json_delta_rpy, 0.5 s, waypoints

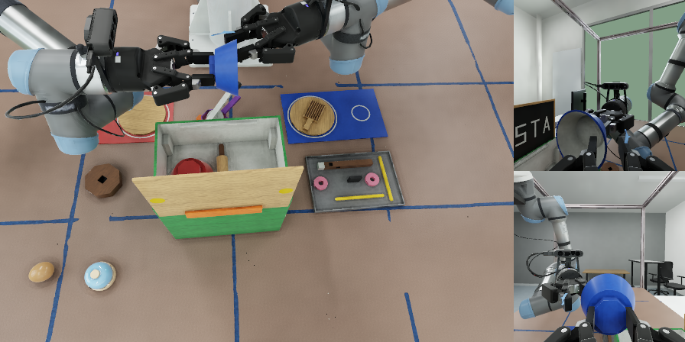R 434 -37 348, 1 100 0, 100 -1 0, 44. L 384 13 350, 41 -91 0, -91 -41 0, 34. Camera 844 2 810, -41 7 -91, 6 100 4

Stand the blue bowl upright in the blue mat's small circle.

{"right": {"grip": 0.05}, "left": {"position": {"x": 4.1, "y": -5.6, "z": -0.1}, "rotation": {"roll": 0.3, "pitch": 0.2, "yaw": 0.0}, "grip": 0.00}}
